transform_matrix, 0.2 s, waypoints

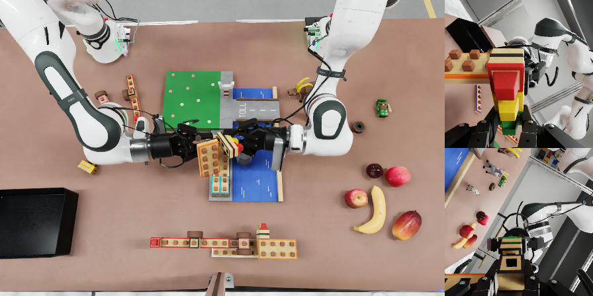R 566 -17 293, -13 99 -7, -51 -1 86, 32. L 549 38 280, -9 -99 -7, -52 -2 85, 31. Camera 855 34 1047, -33 -1 -94, 0 100 -2
right matrix: -0.848 -0.515 -0.126 0.566 -0.141 -0.009 0.990 -0.017 -0.511 0.857 -0.065 0.293; gripper: 0.032
left matrix: 0.849 -0.520 -0.089 0.549 -0.113 -0.016 -0.993 0.038 0.516 0.854 -0.072 0.280; gripper: 0.031

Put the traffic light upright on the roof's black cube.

right matrix: -0.848 -0.515 -0.127 0.566 -0.142 -0.009 0.990 -0.018 -0.511 0.857 -0.066 0.293; gripper: 0.000
left matrix: 0.849 -0.520 -0.094 0.546 -0.115 -0.009 -0.993 0.039 0.516 0.854 -0.068 0.283; gripper: 0.000
